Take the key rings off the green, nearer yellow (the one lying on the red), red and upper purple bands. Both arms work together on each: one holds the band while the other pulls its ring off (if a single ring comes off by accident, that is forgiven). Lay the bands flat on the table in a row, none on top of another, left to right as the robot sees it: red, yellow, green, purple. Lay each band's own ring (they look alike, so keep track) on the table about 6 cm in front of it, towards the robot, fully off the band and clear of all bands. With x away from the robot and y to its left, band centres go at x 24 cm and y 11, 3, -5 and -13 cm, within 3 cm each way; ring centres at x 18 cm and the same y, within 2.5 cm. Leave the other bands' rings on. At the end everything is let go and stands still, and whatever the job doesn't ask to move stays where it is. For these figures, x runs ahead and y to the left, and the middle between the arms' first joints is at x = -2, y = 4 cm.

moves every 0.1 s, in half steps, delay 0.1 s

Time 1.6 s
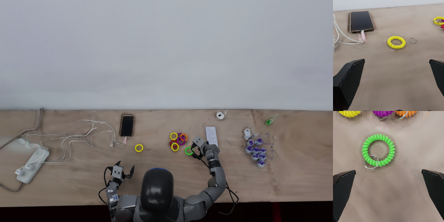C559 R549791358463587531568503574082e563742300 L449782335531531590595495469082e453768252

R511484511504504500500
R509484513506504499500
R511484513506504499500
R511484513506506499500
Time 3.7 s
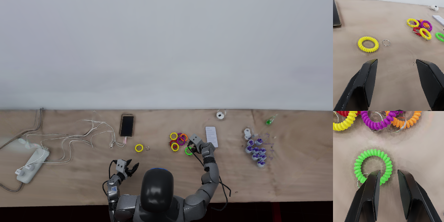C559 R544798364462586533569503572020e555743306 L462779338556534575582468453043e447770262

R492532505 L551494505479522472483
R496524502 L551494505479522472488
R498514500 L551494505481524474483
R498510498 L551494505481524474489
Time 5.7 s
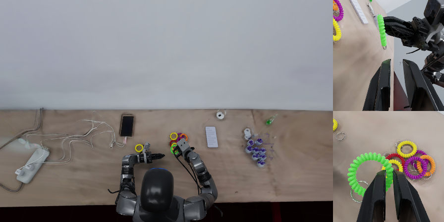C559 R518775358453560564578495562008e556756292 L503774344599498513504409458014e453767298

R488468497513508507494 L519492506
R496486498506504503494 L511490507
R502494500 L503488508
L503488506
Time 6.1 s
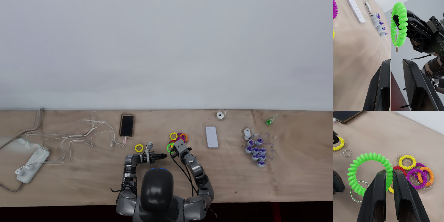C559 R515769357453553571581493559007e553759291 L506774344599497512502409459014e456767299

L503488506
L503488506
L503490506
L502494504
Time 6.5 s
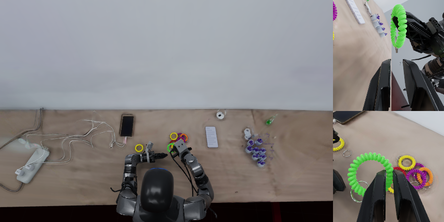C559 R515769357454553571581493558007e553759291 L506773344599496512502409458014e456767300

hold
hold
hold
L508500501
L518502502
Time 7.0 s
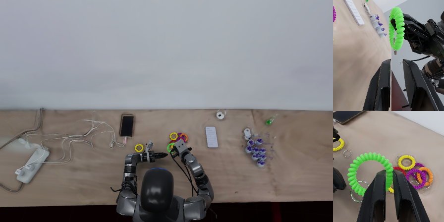C559 R515769357454553571581493558007e553759291 L506772345599496512502410457014e456767300

L524502502
L522504502
L520504502
L518504502
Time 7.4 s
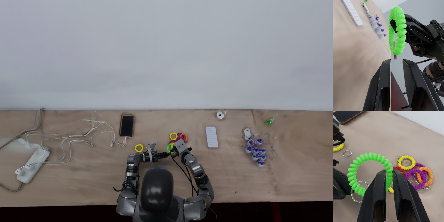C559 R515769357454553571581493558007e553759291 L510772345599496512501410457014e458767300

L516504500
L514504501
L516502500
L512502499
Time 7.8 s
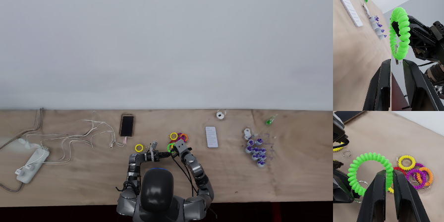C559 R515769357454553571581493558007e553759291 L512772346599496513502410457014e460767301

L508502497
L504502498500502500486
L504502498500502500486
L504502498
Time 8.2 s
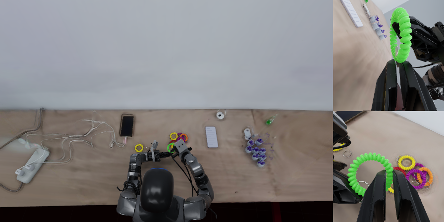C559 R515769357454553571581493558007e553759291 L513773346599496513501410457001e461767301

L504502498
hold
hold
hold
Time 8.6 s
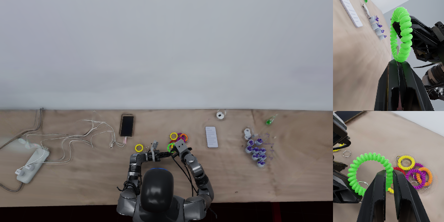C559 R515769357454553571581493558007e553759291 L513773346599495513501410457001e460767301

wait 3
L489502493
L478504486
L457510474
R504500504 L442516468
R515496509504506498494 L425520457
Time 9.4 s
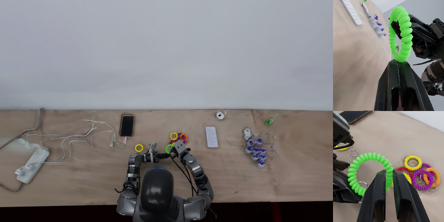C559 R511769355448552567578497562007e552759291 L509773342599495511500410456001e457768297

R526498513503510494494 L411526455
R491502495 L427508459
R489504495 L440504468
R491502495 L466498481
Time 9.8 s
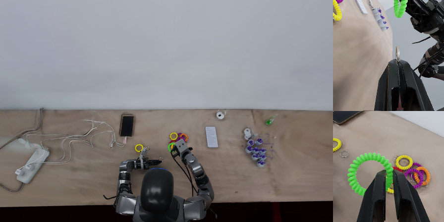C559 R516769358455553572582492557007e553759291 L497778336599497511502409458001e449769291

R494502497 L483496492
R496500498 L494494499
L494498499
L494498499
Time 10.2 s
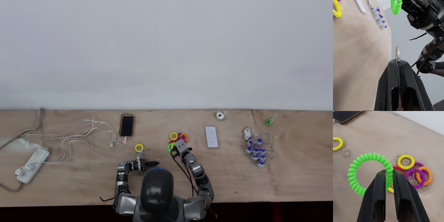C559 R515769357454553571581493558007e553759291 L494778334599496511501410457001e447769290

L494498501
L494498501
L496498500
hold
hold
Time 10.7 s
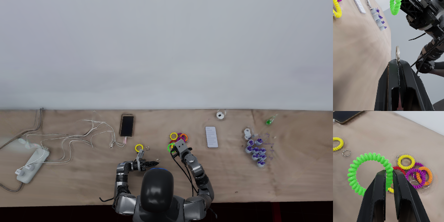C559 R515769357454553571581493558007e553759291 L494778334599495512501410457001e447769289

hold
hold
R500502498 L504504498507502505500
R502506496498498498494 L506506497513504509500
R503514492496492498494 L513510493530510515500
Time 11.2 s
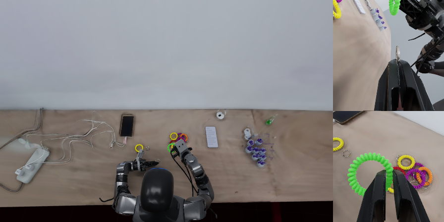C559 R515769357454553571581493558007e553759291 L494777334599496511501410456001e447769289

R507522485492490497494 L519516490540514522500
R512526485491488495494 L525518485553518527500
R510528481489486495494 L527518485557518528500
R510530481489486495494 L527518485559518530500
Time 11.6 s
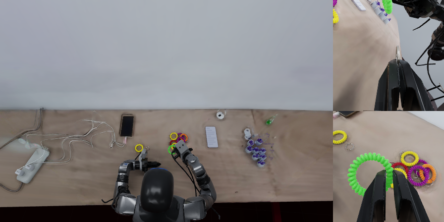C559 R516772355450556566577493563007e556758290 L497779332600505504507424436001e446769289

R508530481489488495494 L529518485559518530500
R510528483489488495494 L527520487559518530500
R512528483489488495494 L527520487559520530500
R514530482489488495494 L527520487559520530500
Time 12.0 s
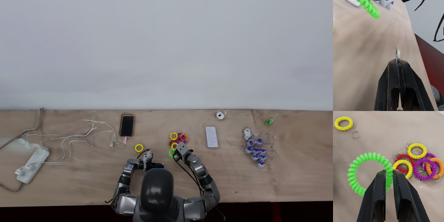C559 R517777352446562557570496571007e559756289 L502782330597523497508455411001e445769288

R514530482489488495494 L527520487559518530500
R514528482489486493494 L527520487559518530500
R514528482491488493494 L525518489559518530500
R514528484491488493494 L525518489559518530500
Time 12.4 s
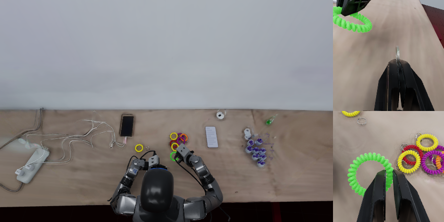C559 R518781349443566549565499576007e561754288 L506785327593537497503484401001e445769287

R514526484491488495494 L525518489561518530500
R518528484489488493494 L527516489561520528500
R517526486491488493494 L527516489561520528500
R515526486491488493494 L527516491561520528500
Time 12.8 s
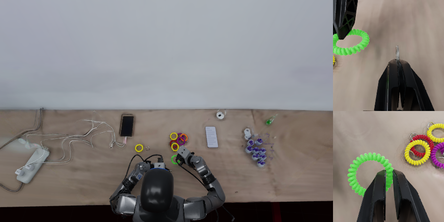C559 R520785346441570540558501582007e563752288 L510788325585552502492517402001e444769287

R515524486491488493494 L527514491561518528500
R517524486491488493494 L527512493561518528500
R517524486491488493494 L525512493563518528500
R517528488493488495494 L524516496559516528500
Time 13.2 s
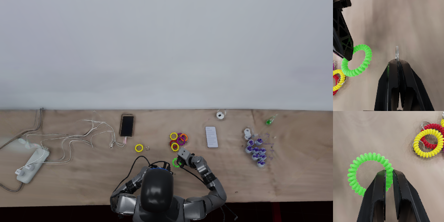C559 R521790343440574531551505586007e564751288 L515790323577563513476546414001e444769288

R515530488493490495494 L524518496555516526500
R515534492495494494494 L522526500540510518500
R514540495498496496494 L521530504529508511500
R510534501 L515532507517504506499
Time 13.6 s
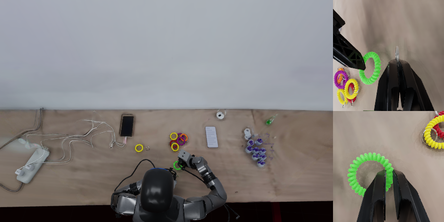C559 R522795341440576525545507589007e564751288 L518794321570567524463563432001e446769290

R506528499 L511524507510502503500
R508516499 L509510505
R506510499 L505502506
R506504499500504498514 L504498504504500500514
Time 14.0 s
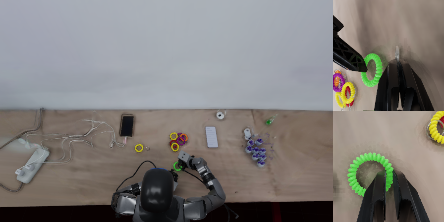C559 R523799341440576524544506590007e563752288 L519799322569568526461565435001e447769289

R506504499500504498513 L504498504504500500513
R506502499498502498510 L504498504504500500510
R506502501 L504496504
R506502501 L502498504
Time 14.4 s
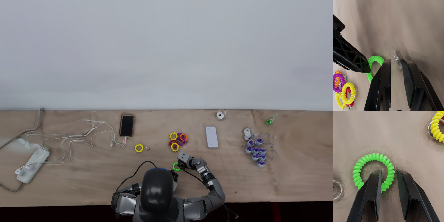C559 R523799340440577524544507589019e563752288 L519799322569568527461565435013e447769289

R504498502
hold
hold
R502492502 L496492498
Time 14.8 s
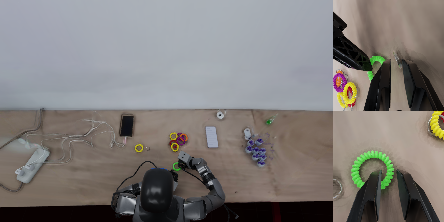C559 R523800340441577524545507589019e563752288 L520798322569567527461566436013e447769289

R504486500 L489486495
R509474505502506500500 L474472499496498496500
R511466511502510500500 L460462506489494495500
R515464531500526500500 L444452526474488485500
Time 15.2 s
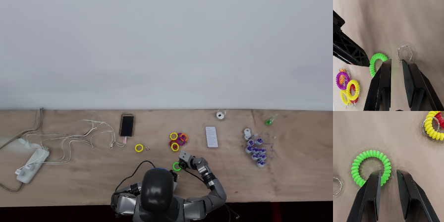C559 R525797341442578525546506589019e564751288 L517796322569567527461566436013e445769289

R521468546500540498500 L436446541463482476500
R525472564500554498500 L425444556455478468500
R525478570500560498500 L426440564450476463500
R530482575498564498500 L421442570448474463500
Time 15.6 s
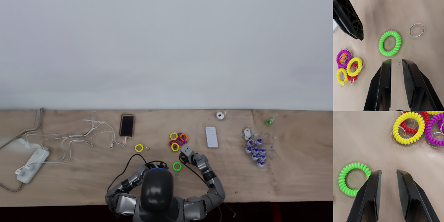C559 R527791350451578539566504575019e562751291 L506788329574564521476555420013e438765290

R536486575498566496500 L419442573448472463500
R535490569496564496500 L419440573450474465500
R535492565495560494500 L421442569452474465500
R531496549497546494500 L437454555463480472500
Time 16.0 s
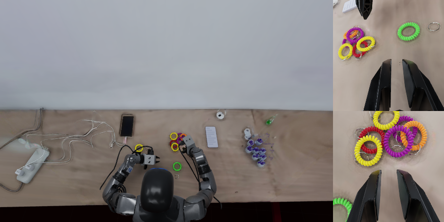C559 R532788364471579555590504543019e553753299 L492778343584553514499528404013e435761293

R526500534497534494500 L452466539472484479500
R516502516500518496500 L472480521485490488500
R505500508500508498500 L483486512493494493500
R502498504 L491488507
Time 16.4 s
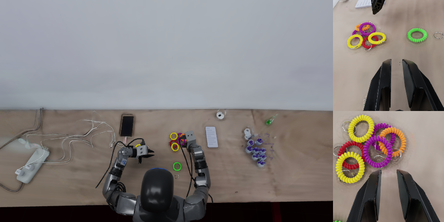C559 R535788368481580557596502528019e549752303 L487776347587547514508516402013e435759296

R496498502 L492490505
R496500502 L492490505
R494498503 L492490505
R496498502 L494492505
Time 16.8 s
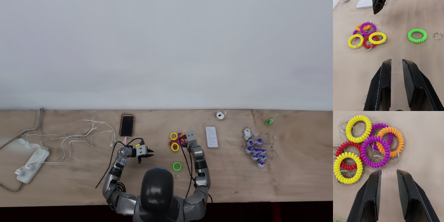C559 R536788369482580557596502528019e549752303 L486775347587547514508515401013e435759296

R496498500 L498494504
L498496502
hold
hold
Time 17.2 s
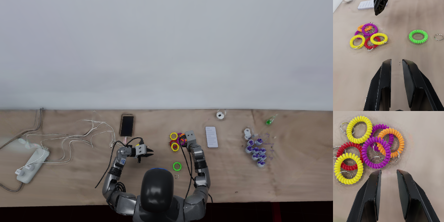C559 R535788369482580558596501528019e548752303 L486774348587546515509515402013e435759296

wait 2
R499508508 L502502498498500498500
R498516516 L504502498496498496500
R495530531 L508502495489494491500
R494540537 L513504493483492488500
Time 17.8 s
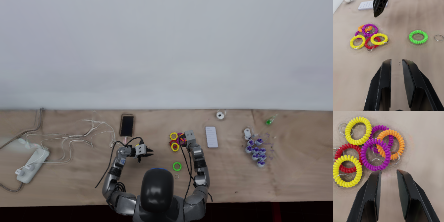C559 R535789371482580558596501528019e547752305 L486774348588545515509514401013e435759296

R496542535 L517502492480490484500
R499542530 L517502492480490482500
R500530520 L517502492480490482500
R501522512 L519502492480490482500
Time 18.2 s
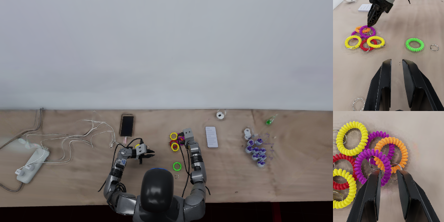C559 R533795376482580558596501528019e543749308 L488775346591539515515502401013e436761295

R502510504 L519502492478490482500
R500504502 L519502490478490482500
R500500502500498500481 L517502490478490482500
R500500502500498500481 L519502490478490482500
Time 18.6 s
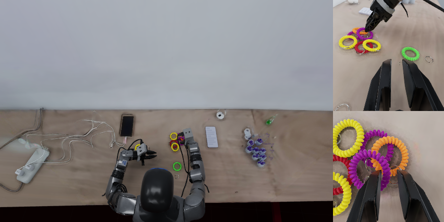C559 R534797377482580558596501527014e542748310 L491775345594531516521488403013e438763293

R500500502500500500493 L519502490478490482500
R500498502500500498493 L519502490478490482500
R500490500500500498493 L519502490480492482500
R498482496 L519502490480492482500
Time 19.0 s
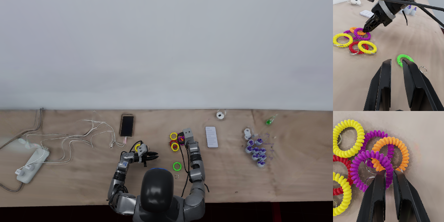C559 R533797377482580557596501528008e542748309 L493775344595523520526472408013e441766291

R492464485505500506493 L519502490478492482500
R491454471507502509493 L519504488478490482500
R471440449519504524493 L521502488478490482500
R451428437528504533493 L521502488478492482500
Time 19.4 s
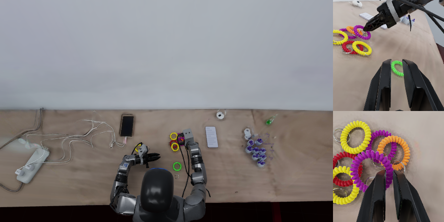C559 R532793374481578559596503528008e544752305 L496776344596516523528460413013e443768289

R442422426534506541493 L521502490478492482500
R436414422539506544493 L523504488480492482500
R442420422539506544493 L529504491482494486500
R448424423539506542493 L536502494487496487500
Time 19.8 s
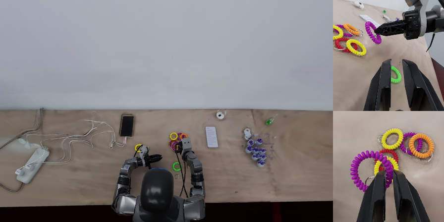C559 R520781358465558574594523526008e542765288 L499776343595508528528446421013e447770287

R460440442531504531493 L534502499491500493500
R468452459525502524493 L532502499496502496500
R480472480513500513493 L524504496
R485490488505498508493 L517506492
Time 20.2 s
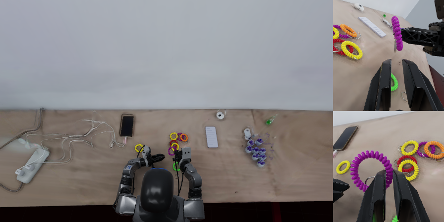C559 R516773351461540583591532527008e538769276 L502776344595506530528442423013e450771287

R491498493 L513504493
R493504493 L511504493
R493506493 L511504493
R493506493 L511504493
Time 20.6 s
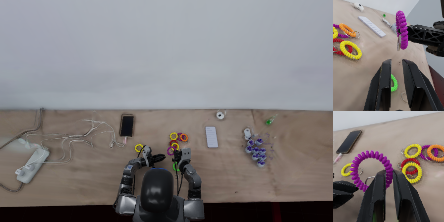C559 R515772351460539583590533528008e537769275 L503776343595506530528442423013e450771287

R495504494 L508504495
R498502496 L506502497
hold
hold
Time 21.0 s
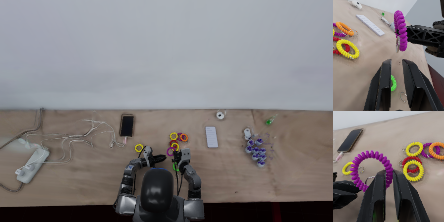C559 R515772350459539582590533528008e537769275 L504777343596507528527442423013e451771287

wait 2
L508498501
L516498502
L520498502
L520500502
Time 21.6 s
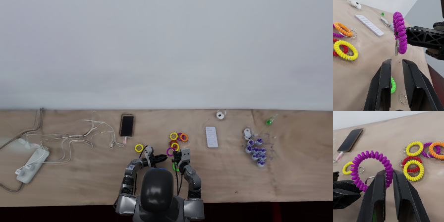C559 R515772350459539582590534528008e537769275 L506776343596506528527442423013e452771287

L518500502
L516500502
L512502503
L512502503
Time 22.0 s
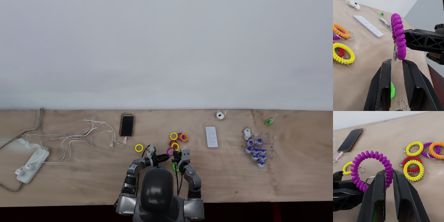C559 R515773350459539582590533528008e537769275 L509776343596506528527442423013e453772288

L513502505
L510500503
L506500501
L502498502502498500486
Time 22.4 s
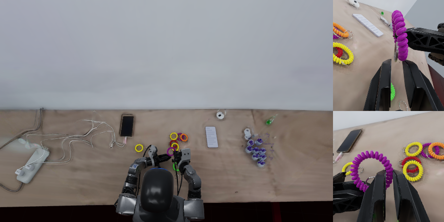C559 R515772350460539583590533528008e537769275 L510777344596507528527441424014e454772289

L500498502502498500486
L498498504502498500495
L500496502
L500496502
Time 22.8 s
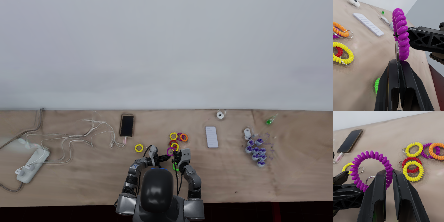C559 R515772350460539583590533528007e537769275 L511777344596508528527442424001e454772289

L500496502
L500496502
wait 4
L489500495
L479504488
L461510476
R507500505 L446516467
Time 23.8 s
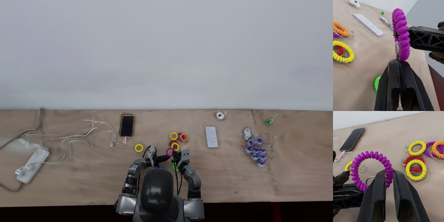C559 R513773349457539581589535530007e537769275 L509777343596507529527442423001e453772287

R515498509502506498494 L429524457
R528494513504514496494 L416530450
R544492522507522491494 L421534452494500503500
R551492525509522489494 L426532463494498505499
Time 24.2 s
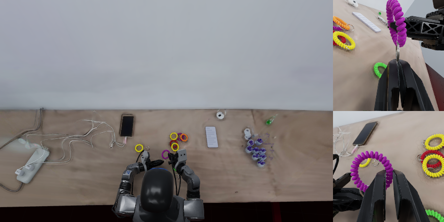C559 R511773348454541579587537532007e536769275 L498780336596505528526443422001e448772280

R496490502 L467510477
R498492502 L481508488
R500496502 L493508493
L493510493494500501499
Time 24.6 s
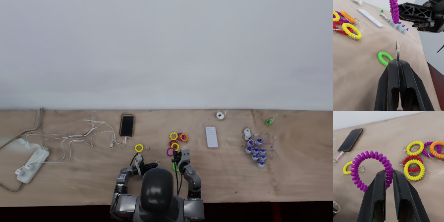C559 R514773350459540582590534528007e537769275 L492782333596505529526444422001e444771276

L495512492494500501500
L495512492492500503500
L497508494
L498504496
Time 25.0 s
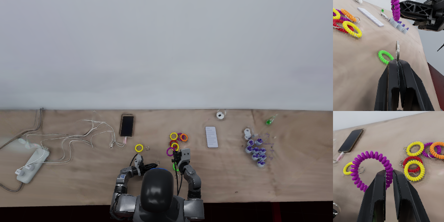C559 R514772350459539582590534528007e537769275 L492782333596506529527443423001e444771276

hold
hold
hold
R504504498496496496494 L508502497506502503499
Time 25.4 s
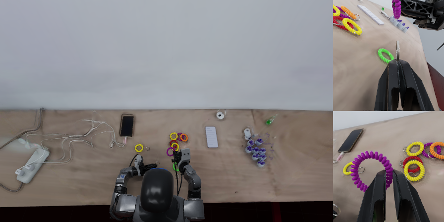C559 R514772350459539582590534528007e537769275 L491783332596507528527442423001e444770275

R508508497493494495494 L514504497513504509500
R517516492489486487494 L531508493526512519500
R525522489484480486494 L545510489537516526500
R533526487480474480494 L555512486546520533500
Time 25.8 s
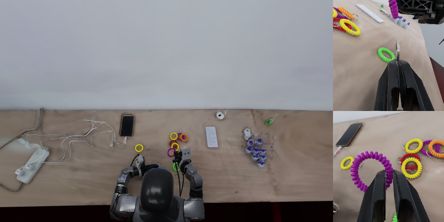C559 R517775349456546577590528534007e542768277 L495784331596512525527453416001e444771276

R533528487478474480494 L561512486550522535500
R535530484476474480494 L563512485552524537500
R535530484476474480494 L563512483552524537500
R535530484476474480494 L563510483552524537500
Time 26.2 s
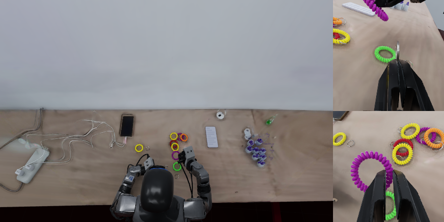C559 R523779347453560565587522544007e551763281 L503785329595523519524480405001e445771278

R535530486478474480494 L561510484550524537500
R535530486478474480494 L561512484552524537500
R537528488480476480494 L561514484552524537500
R539526490480476480494 L561514484552524537500
